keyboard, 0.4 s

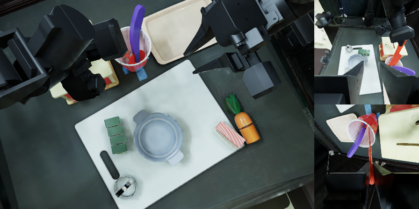R -128 494 213, 23 76 61, -92 37 -10, 3. L 61 388 133, -68 67 -31, -43 -1 90, 28. Camera 704, 0 99 16, 100 0 0

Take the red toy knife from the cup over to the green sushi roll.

R> a32 r68 s16 k2 q2 l2 x3
